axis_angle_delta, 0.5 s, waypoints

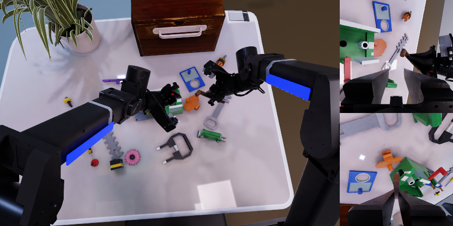R 451 -204 137, 19 54 -82, -61 72 33, 6. L 436 -84 182, 20 -73 -66, 9 -65 75, 30. Camera 206 -40 759, 30 -3 -95, -16 -99 -2

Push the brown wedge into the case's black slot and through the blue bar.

right position: -3.6 2.6 2.5; rotation: 0.55 0.60 0.58 8.7; gripper: 0.0
left position: -1.3 -3.0 -0.1; rotation: -0.30 -0.63 -0.72 9.7; gripper: 2.8
